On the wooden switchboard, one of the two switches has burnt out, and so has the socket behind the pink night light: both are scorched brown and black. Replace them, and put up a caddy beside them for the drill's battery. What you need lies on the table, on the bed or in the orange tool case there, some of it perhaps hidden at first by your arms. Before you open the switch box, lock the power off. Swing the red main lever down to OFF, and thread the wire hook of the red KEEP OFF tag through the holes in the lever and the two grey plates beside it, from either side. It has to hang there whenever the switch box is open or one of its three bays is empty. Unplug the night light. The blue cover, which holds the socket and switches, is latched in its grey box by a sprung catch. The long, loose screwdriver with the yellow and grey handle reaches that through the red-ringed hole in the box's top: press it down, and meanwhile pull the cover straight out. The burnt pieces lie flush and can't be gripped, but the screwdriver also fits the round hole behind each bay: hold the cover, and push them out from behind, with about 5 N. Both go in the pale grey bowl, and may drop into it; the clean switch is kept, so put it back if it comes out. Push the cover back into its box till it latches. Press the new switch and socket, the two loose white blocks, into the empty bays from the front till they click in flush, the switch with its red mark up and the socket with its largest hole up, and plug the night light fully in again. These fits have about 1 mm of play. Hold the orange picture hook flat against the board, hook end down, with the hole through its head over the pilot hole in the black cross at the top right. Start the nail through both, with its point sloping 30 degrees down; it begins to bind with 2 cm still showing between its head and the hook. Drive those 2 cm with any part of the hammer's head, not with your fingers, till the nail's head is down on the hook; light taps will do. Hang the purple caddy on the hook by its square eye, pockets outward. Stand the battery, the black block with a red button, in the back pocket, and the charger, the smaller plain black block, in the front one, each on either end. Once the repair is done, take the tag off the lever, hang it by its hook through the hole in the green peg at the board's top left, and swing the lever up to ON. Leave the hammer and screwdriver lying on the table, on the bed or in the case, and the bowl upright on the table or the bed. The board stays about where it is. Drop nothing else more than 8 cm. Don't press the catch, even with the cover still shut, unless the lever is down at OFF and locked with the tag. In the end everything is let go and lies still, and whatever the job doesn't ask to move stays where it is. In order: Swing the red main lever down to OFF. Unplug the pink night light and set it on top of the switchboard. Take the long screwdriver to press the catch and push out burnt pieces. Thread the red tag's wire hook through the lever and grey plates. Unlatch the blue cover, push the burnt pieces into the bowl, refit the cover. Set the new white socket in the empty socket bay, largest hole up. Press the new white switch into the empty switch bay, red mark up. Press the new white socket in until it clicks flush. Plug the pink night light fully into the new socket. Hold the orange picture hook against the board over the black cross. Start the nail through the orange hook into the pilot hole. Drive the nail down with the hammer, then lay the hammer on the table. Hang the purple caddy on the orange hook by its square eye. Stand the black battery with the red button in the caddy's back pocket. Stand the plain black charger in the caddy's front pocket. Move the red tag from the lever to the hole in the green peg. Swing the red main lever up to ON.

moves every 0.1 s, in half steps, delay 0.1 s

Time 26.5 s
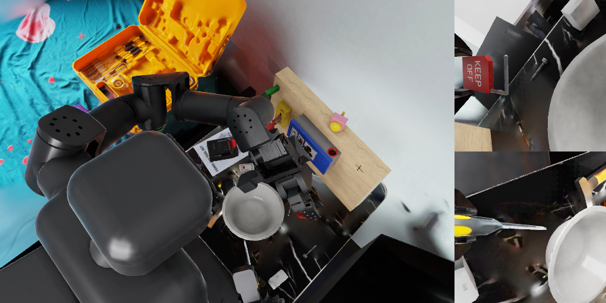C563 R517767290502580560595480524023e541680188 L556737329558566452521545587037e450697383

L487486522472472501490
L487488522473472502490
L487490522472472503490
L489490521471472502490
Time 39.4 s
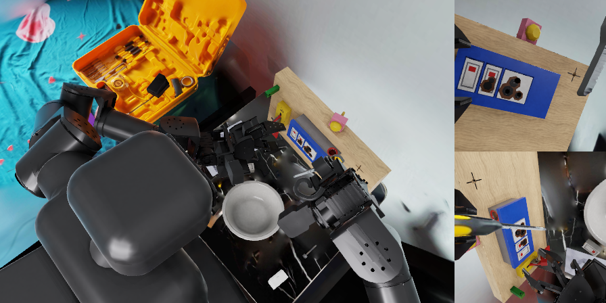C563 R556695345515571569431457559023e567675228 L539727380598503518502595470055e402704383

R523468538503478470490 L513506490533518501500
R523468538501478471490 L514514492535518500500
R521468539501478471490 L514518492535518500500
R521468539503478470490 L508512498519510500500
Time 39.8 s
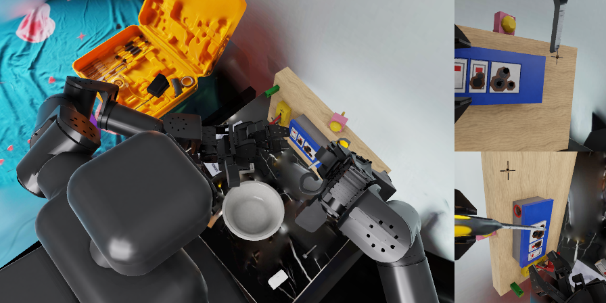C563 R560690352517566573414474545023e569671236 L542729378600500505500600495055e404702385

R520470537503476470490 L504504500505502501500
R512480523502486485490 L502498496
R509484518501494490490 L502498496
R509488518502490487490 L502498496
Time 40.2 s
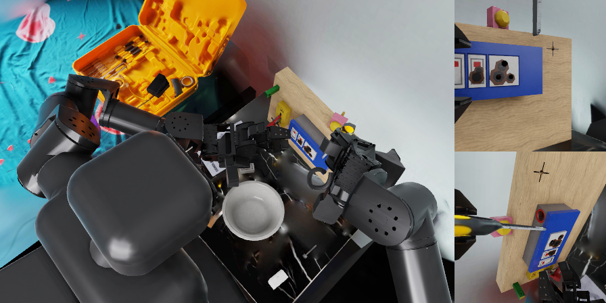C563 R563686358518563576406488533023e570667241 L542730378600501503499600500055e405701386

R508484521502488485490
R511484519502490485490
R506488513502494492490
R502502508500496496490
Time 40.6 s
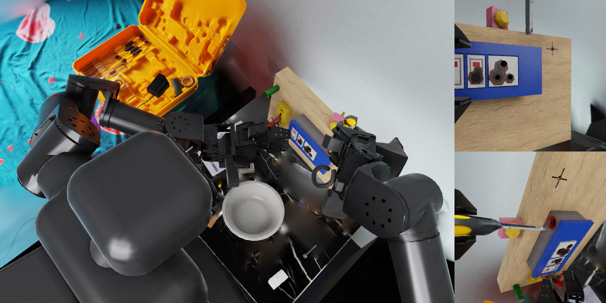C563 R565683361518560578403497525023e570666244 L543730378600501503499600500055e405701386

R502510508500496496490
R502512508
R501514506501498497490
R500516507500496496490
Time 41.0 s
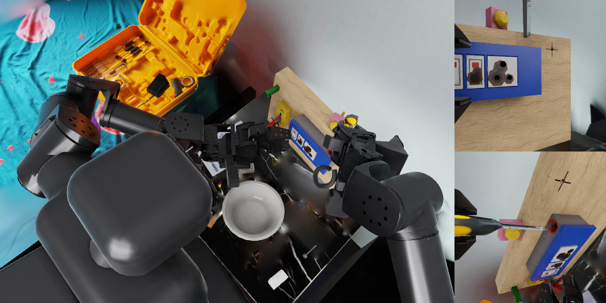C563 R566685362519559578403500523023e570666244 L543730378600501503499600500055e405701386

R500516507500496496490
R499510505
R498504504
R497500502
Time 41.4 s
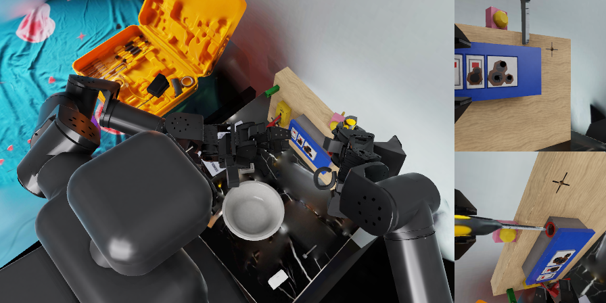C563 R566687363519559579402502521023e570667244 L543730378600501503499600500055e405701386

hold
hold
R498504504503498498490 L500500500500500500540
R498510504504498495490 L500500500500500500540
R498516501 L522498501499502498534
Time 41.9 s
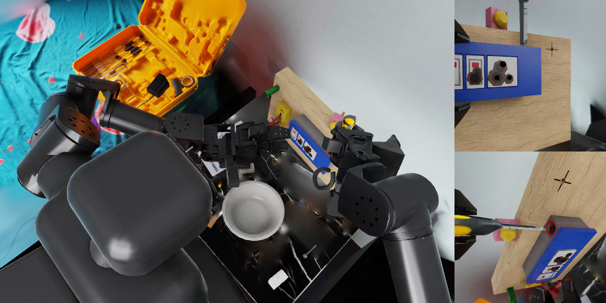C563 R566687363519558580402503520023e570667244 L543730378600501503499600500075e406701386

R500514500 L539498502499502498515
R500512500 L541498505500500500505
R500510500 L532500506
R500508500 L520500502
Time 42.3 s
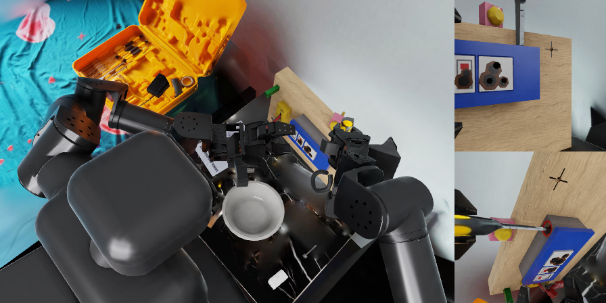C563 R566690363519557580402504520023e570669244 L549729378600500502500600500100e411703386

R502508499 L515502502
R503508501 L515502502
R503508501 L515502502
R500508500 L513502502
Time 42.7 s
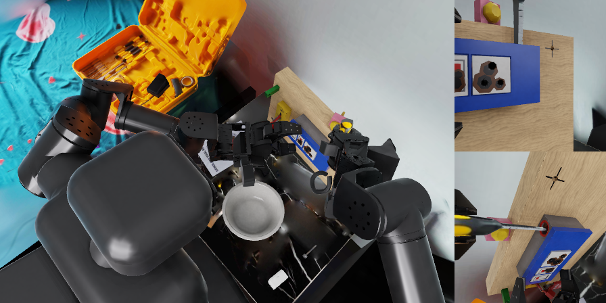C563 R566691363519557580402504520023e570669243 L553728378600500502500600500100e414704385

R500508500 L513502502
R500508500 L514502501
R502506499 L510502501
L504502502
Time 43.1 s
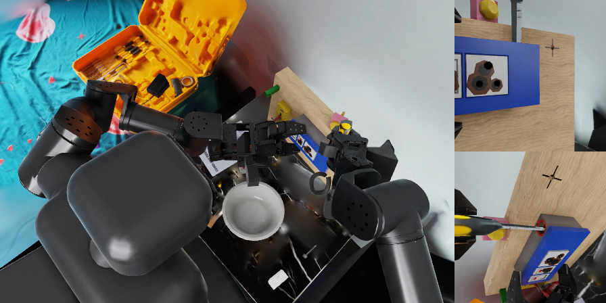C563 R566692363519557580402504520023e570670243 L556728378600500502500600500100e417705385

hold
hold
hold
R501510502 L500502500499500498460
R500518500 L500502500499500498460
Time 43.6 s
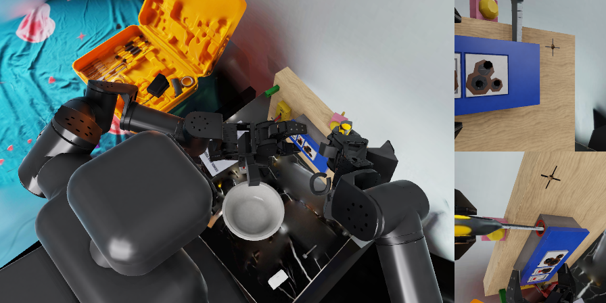C563 R566693363519557580402504520023e570670243 L556729378600500502500600500096e417705385

R500516500 L500502500500500500460
R500514500 L500498500500500500460
R500514500 L500498500500500500460
R499518498 L500498500500500500460
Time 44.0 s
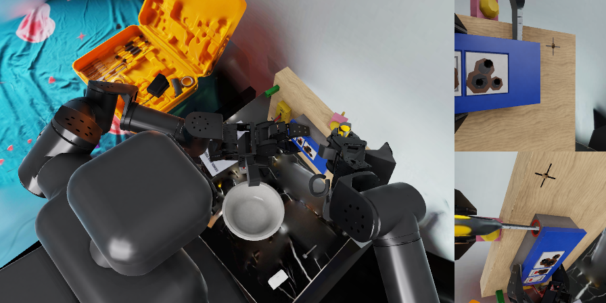C563 R566695364519557580402504520022e569671242 L556729378600500502500600500080e417705385

R499514498
R499508498
R499506498
R499506498
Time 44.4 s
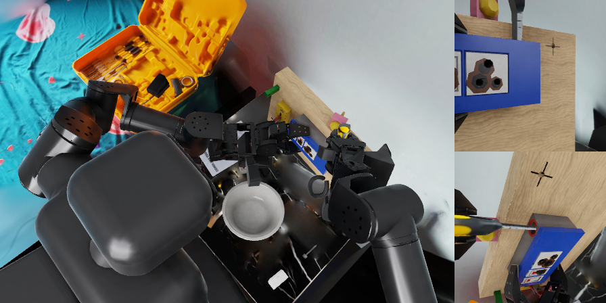C563 R566697364519557580402504521022e569672242 L556729378600500502500600500080e417705385

R499506498 L495500496
L490500492
L487498489
L491498494
L498500497
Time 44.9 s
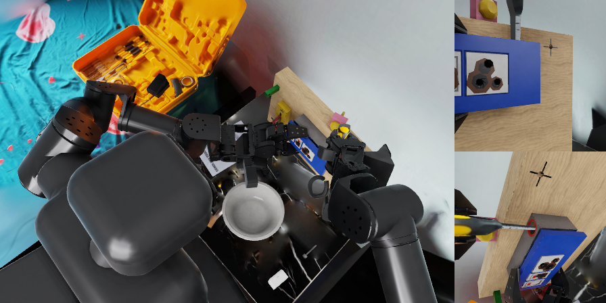C563 R566697364519557580402504521022e569672242 L554729377600500502500600500080e416705385

hold
hold
L482500485
L463500474
R500472500 L449498459506502499490
